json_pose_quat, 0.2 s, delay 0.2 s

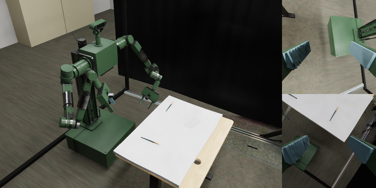R 471 -375 279, 37 22 -90, 52 -85 1, 86. L 418 152 -70, -28 -45 -85, -96 12 25, 86. Base. Head 0 15. Camera 1314 -1408 1280, -42 71 -56, 86 51 0
{"right": {"position": [0.471, -0.375, 0.279], "rotation": [0.057, -0.939, -0.263, -0.215], "gripper": 0.086}, "left": {"position": [0.418, 0.152, -0.070], "rotation": [0.266, 0.661, -0.698, 0.070], "gripper": 0.086}, "base": [0.000, 0.000, 0.000], "head": [0.000, 0.266]}

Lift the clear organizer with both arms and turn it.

{"right": {"gripper": 0.085}, "left": {"position": [0.415, 0.127, 0.048], "rotation": [0.159, 0.623, -0.766, 0.010]}}
